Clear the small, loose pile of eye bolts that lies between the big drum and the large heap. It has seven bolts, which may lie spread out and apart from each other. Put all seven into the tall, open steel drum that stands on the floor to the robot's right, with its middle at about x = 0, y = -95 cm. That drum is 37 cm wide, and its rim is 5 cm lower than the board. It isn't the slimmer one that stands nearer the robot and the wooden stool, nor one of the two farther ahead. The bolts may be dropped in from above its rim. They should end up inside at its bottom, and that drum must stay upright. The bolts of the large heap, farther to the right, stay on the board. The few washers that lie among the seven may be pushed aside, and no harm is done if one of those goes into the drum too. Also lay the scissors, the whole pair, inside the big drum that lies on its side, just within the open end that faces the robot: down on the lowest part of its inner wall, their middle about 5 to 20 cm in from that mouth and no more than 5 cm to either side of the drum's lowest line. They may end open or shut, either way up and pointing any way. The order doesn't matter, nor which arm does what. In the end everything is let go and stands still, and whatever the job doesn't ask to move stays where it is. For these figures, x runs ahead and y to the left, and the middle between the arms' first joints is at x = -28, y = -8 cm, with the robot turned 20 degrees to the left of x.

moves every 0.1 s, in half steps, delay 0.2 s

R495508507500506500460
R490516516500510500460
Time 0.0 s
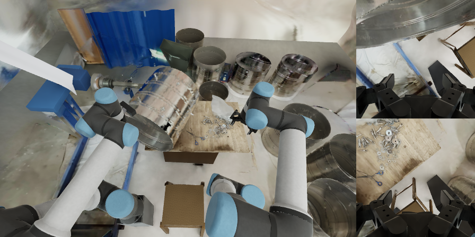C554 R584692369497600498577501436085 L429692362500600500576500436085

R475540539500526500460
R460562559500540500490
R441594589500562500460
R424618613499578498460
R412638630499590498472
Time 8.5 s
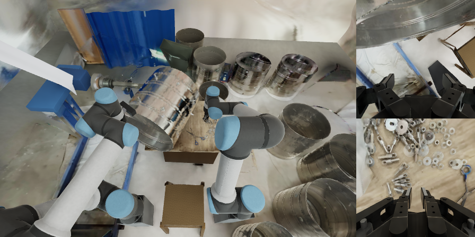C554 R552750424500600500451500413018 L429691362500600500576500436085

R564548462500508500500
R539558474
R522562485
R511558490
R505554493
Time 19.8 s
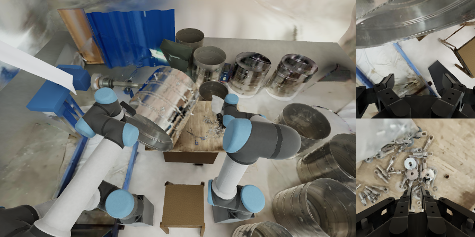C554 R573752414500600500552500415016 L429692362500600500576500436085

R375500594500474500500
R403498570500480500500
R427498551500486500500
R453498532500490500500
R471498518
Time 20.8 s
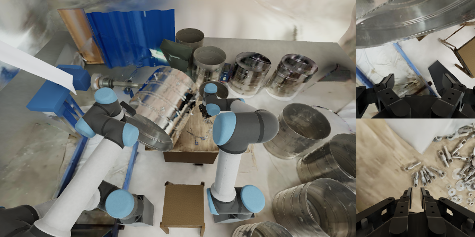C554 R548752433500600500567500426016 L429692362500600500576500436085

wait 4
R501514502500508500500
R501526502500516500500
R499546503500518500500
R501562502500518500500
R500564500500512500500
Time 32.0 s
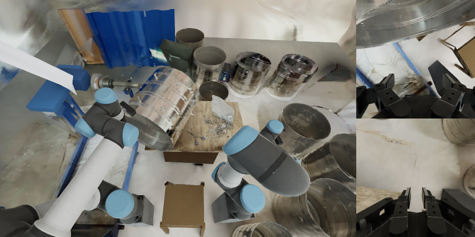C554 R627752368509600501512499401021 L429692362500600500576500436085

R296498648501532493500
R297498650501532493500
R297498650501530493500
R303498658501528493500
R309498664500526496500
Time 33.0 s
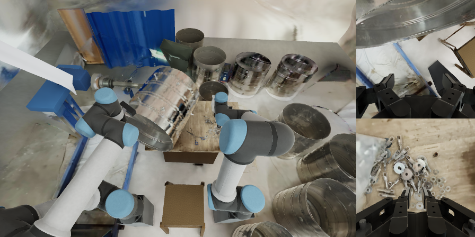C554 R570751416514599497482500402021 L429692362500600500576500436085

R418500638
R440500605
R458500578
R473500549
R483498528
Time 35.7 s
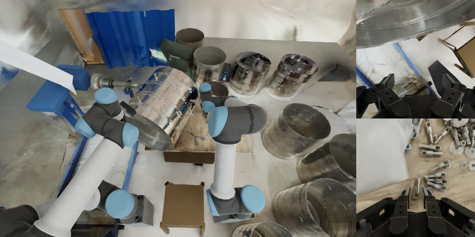C554 R554761443516599496476500403021 L429692362500600500576500436085

R503506496
R503506496
R501502497500500500479
R502500499500500500479
R500498500500500500479
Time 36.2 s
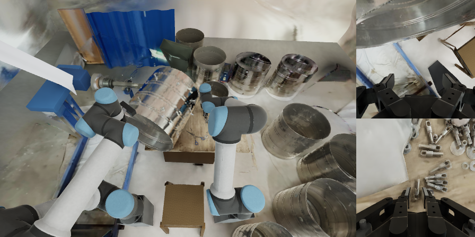C554 R554763443515599496476500403021 L429692362500600500576500436085

hold
R498490501500500500488
R496482502500500500491
R495464503500500500491
R491446504500500500491
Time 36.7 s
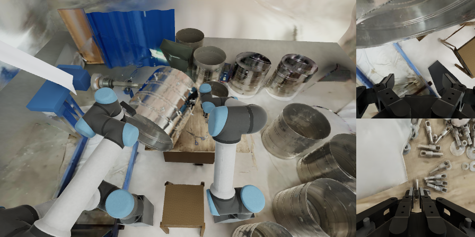C554 R554763442515599496476499403009 L429692362500600500576500436085

R489434505
R487426506
R487432506
R489442505
R491456504
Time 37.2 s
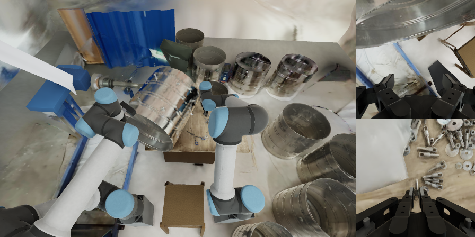C554 R554757442515599495476499403009 L429692362500600500576500436085

R494468505
R494476505
R495482504
R495484504
R495486504
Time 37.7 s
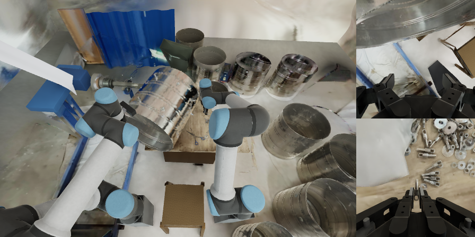C554 R553753442515599495476498403009 L429692362500600500576500436085

R495486504
R497490504
R496494502
hold
hold
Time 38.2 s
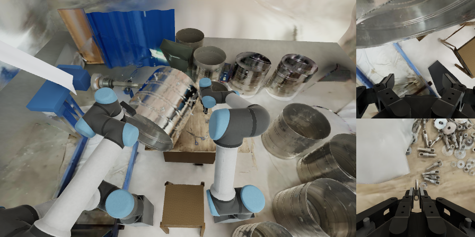C554 R552751443515599496476499403009 L429692362500600500576500436085

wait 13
R511502490
R517502481
R541500451
R562496426
R595494389
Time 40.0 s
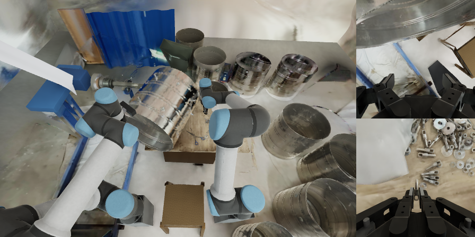C554 R553751442515599495476499403009 L429692362500600500576500436085

R620492362
R641492342503500501491
R656492331
R666494328504500503491
R672496328
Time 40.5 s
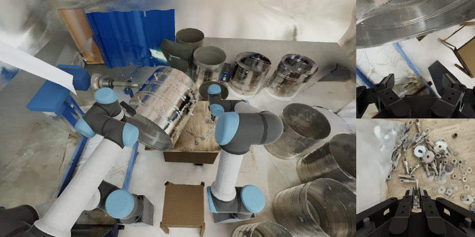C554 R567751425515599495476499403009 L429692362500600500576500436085

R678496331503500505491
R683496336
R686496338503500505491
R687498340503500505491
R688498342503500505491
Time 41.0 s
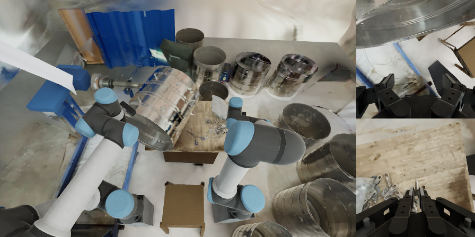C554 R594751400513599496476499403009 L429692362500600500576500436085

R688498342503500505491
R688498342503500505491
R689498344504500505491
R689498344504500505491
R689498344
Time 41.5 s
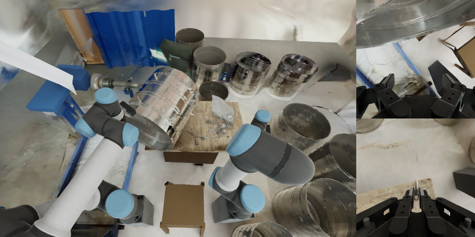C554 R623751376510599496476499403009 L429692362500600500576500436085

R691498343503500505491
R690498341
R690498341503500505491
R691498340
R692498342503500505491
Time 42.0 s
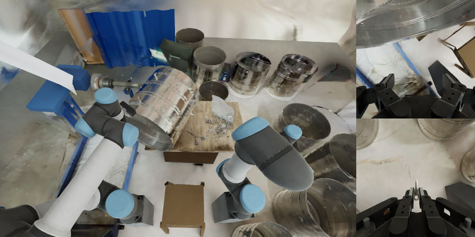C554 R651752353507600498476499403009 L429692362500600500576500436085

R694498341
R694498341503500505491
R696498340
R694498341503500505491
R694498341
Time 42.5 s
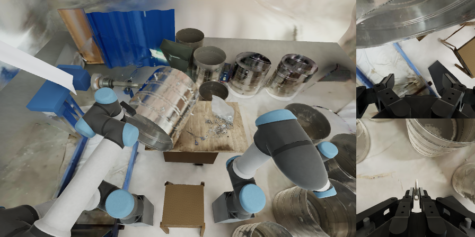C554 R680752330504600499476500403009 L429692362500600500576500436085

R681498350503500505491
R670500360
R646498380
R625498397502500504491
R596498422501500502520
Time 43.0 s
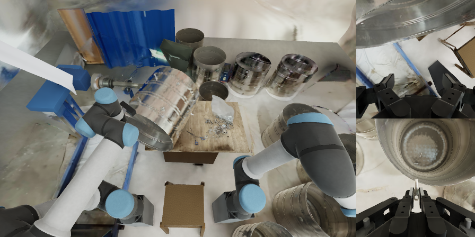C554 R707752307501600500476500403009 L429692362500600500576500436085

R570498444501500502520
R547498464500500500520
R528496480500500500520
R516496488500500500515
R510496493
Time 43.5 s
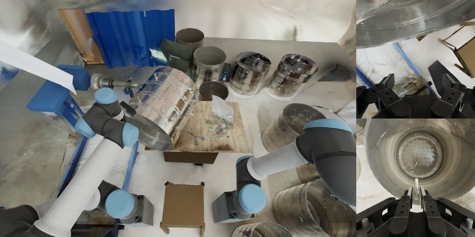C554 R721753296500600500476500403021 L429692362500600500576500436085

R507496497
R505496497
R504496498
hold
hold
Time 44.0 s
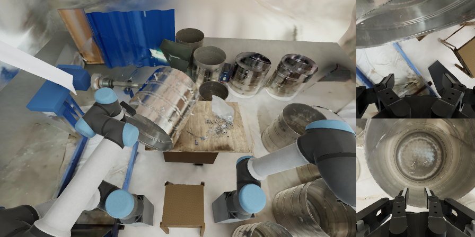C554 R722753295500600500476500403029 L429692362500600500576500436085

hold
R489500510500496500487
R479500517500494500487
R449500541500486500487
R421498561500480500490
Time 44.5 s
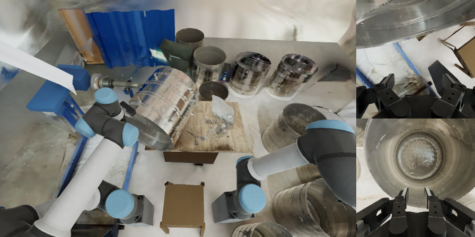C554 R722752295500600500476500403029 L429692362500600500576500436085

R382498591500470500495
R350498613500462500500
R328498630500456500500
R313498642499452498500
R304500646499450498500
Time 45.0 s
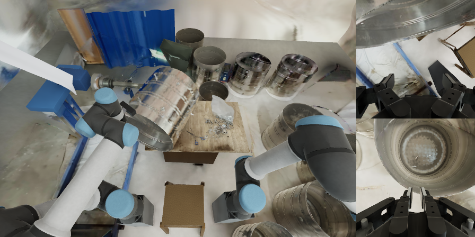C554 R710752305499600500488500401016 L429692362500600500576500436085

R301500648499450498500
R299500649500450500500
R299500649500450500500
R296500648500450500500
R296500648500448500500
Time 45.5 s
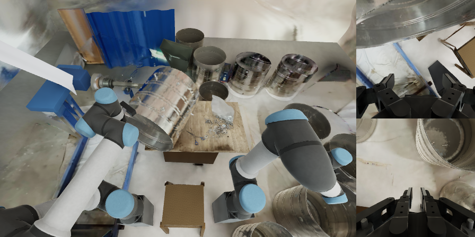C554 R682752327500600500513500401016 L429692362500600500576500436085

R296502648500448500500
R295502646500448500500
R294502647500450500500
R294502647500450500500
R293502645500450500500
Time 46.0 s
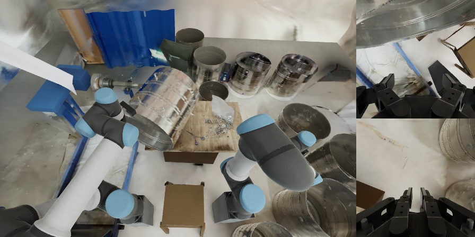C554 R652752350500600500539500408016 L429692362500600500576500436085

R293500645500450500500
R294500644500450500500
R295500646500450500500
R296500648500448500500
R296500648500448500500
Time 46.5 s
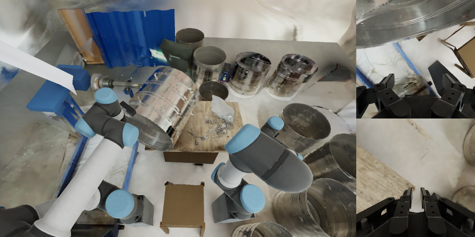C554 R622752372500600500561500421016 L429692362500600500576500436085

R296500648502448499500
R296500648502450499500
R295500646500450500500
R297500645500450500500
R309502637500454500500
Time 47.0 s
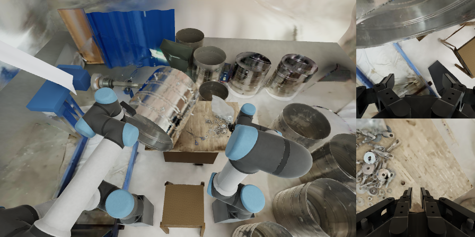C554 R593751395500600500580500440016 L429692362500600500576500436085

R321502627500456500500
R346502608500462500500
R367502592500468500500
R400502569500476500500
R424502550500482500500
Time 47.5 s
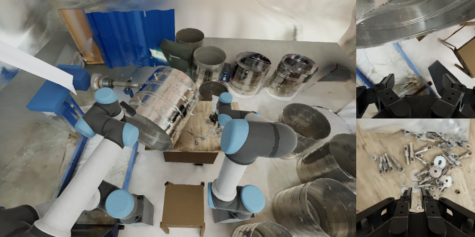C554 R566751415500600500592500460016 L429692362500600500576500436085

R450502531500488500500
R470502517500492500500
R482502509
R490502503
R494502501
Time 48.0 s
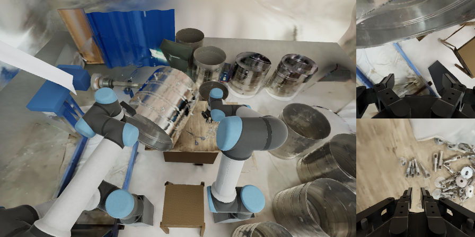C554 R555751423500600500595500469016 L429692362500600500576500436085

R496502500
hold
hold
hold
hold
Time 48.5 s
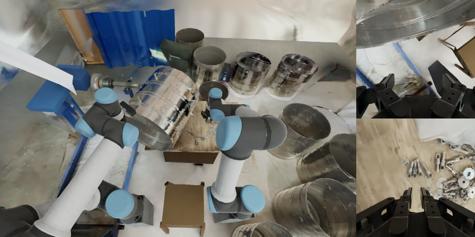C554 R555751423500600500595500470016 L429692362500600500576500436085

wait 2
R500514500
R499528503
R499546503
R498562501
R497562499
R499558498
R498546496
R498536496
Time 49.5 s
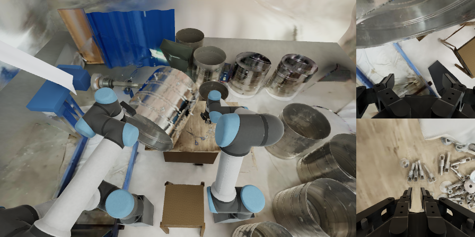C554 R554758424500600500595500470016 L429692362500600500576500436085

R500524496
R500516496
R501510497
R500508500
R504506509
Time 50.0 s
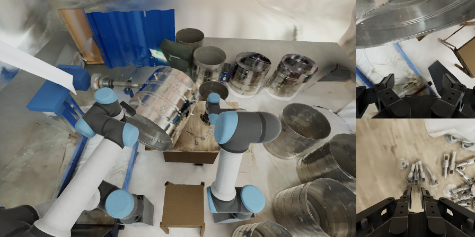C554 R554762424500600500595500470016 L429692362500600500576500436085

R506504517
R510502524
R511500532
R511498532
R513498531
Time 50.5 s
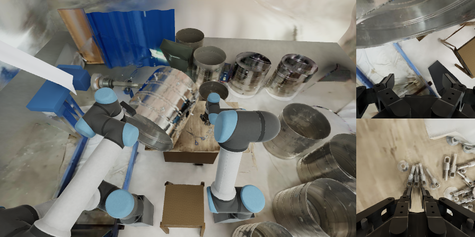C554 R554763425500600500595500470016 L429692362500600500576500436085

R510498524
R508498516
R505498511500500500484
R505498506500500500484
R504498505500500500484
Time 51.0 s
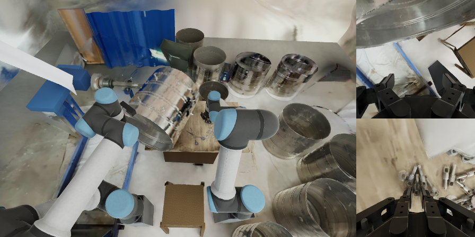C554 R556763429500600500595500470016 L429692362500600500576500436085

R504498503
R503490501500502500491
R500482500500502500491
R500464500500500500491
R500448500
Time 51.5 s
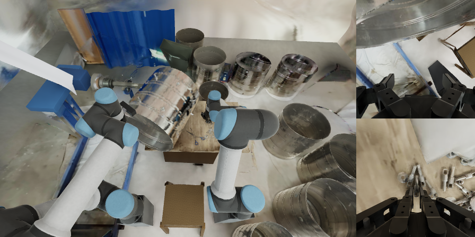C554 R556763430500600500595500470009 L429692362500600500576500436085

R500436500
R500432500
R498438501
R498448501
R498462501
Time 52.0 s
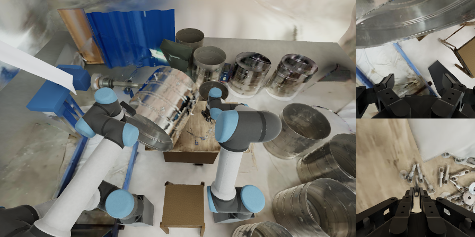C554 R556757430500600499595500470009 L429692362500600500576500436085

R498474501
R498482501
R497488499
R497492499
R499496498
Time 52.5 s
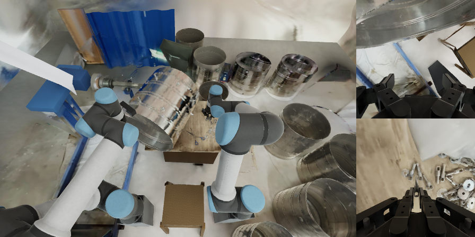C554 R556752430500600500595500470009 L429692362500600500576500436085

R499498498
hold
R499504498
R499504498
R499504498
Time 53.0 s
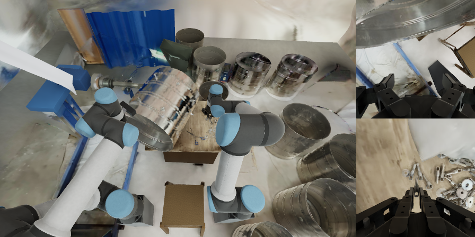C554 R556751430500600500595500470009 L429692362500600500576500436085

R499504498
R500504500
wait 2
R510504493
R521502483
R551502459
R579500437
R617498407
R645496383
R670496364
R682496354
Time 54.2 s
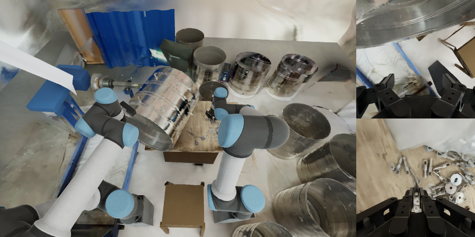C554 R565752422500600500595500470009 L429692362500600500576500436085

R688496346
R691498343
R692498342
R693498339
R693498339
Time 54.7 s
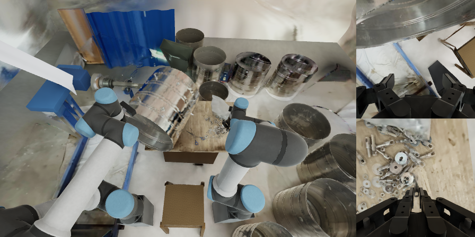C554 R592752401500600500595500470009 L429692362500600500576500436085

R693498339
R693498339
R691498340
R693498339
R693498339
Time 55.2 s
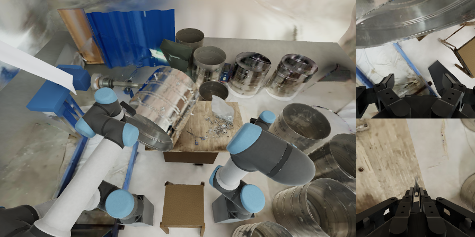C554 R621752377500600500595500470009 L429692362500600500576500436085

R692500338
R692500338
R692500338
R692500338
R694498337
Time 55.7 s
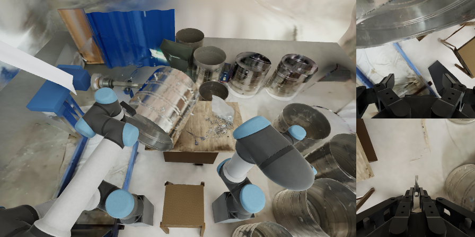C554 R650752354500600500595500470009 L429692362500600500576500436085

R697498338
R699498337
R699498337
R699498337
R696498336
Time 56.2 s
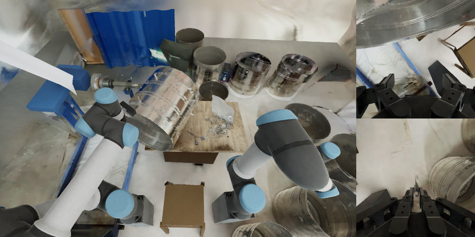C554 R679752330500600500595500470009 L429692362500600500576500436085

R685498346
R672498356
R648500375
R628500393
R596500418500502500520
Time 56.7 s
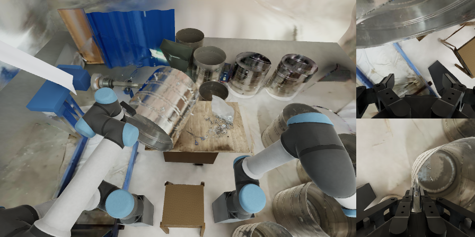C554 R707752308500600500595500470009 L429692362500600500576500436085

R572498438500502500520
R547498459500500500520
R528498475500500500520
R515498486500500500516
R509498491
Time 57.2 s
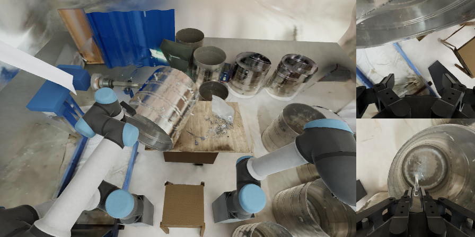C554 R721752296500600500595500469021 L429692362500600500576500436085

R506498495
R505498496
R503498496
hold
hold
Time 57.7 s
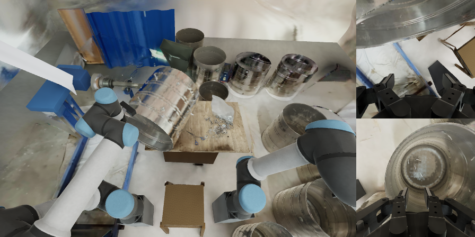C554 R722752295500600500595500469029 L429692362500600500576500436085

hold
hold
R491500509500500500487
R481500516500500500487
R453500541500502500487
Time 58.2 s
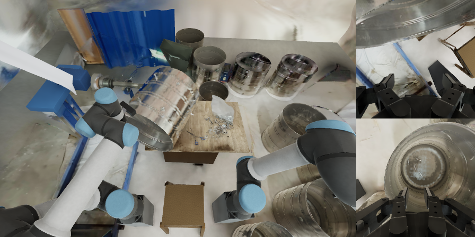C554 R722752295500600500595500469029 L429692362500600500576500436085

R428498562
R392498593500504500494
R363498616499506498500
R340498633499508498500
R326498645499508498500
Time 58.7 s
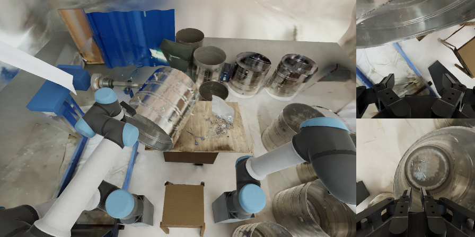C554 R715752301499600500595501468016 L429692362500600500576500436085

R317498649499508498500
R314498653500508500500
R310498654500508500500
R310498653500508500500
R310500653500508500500
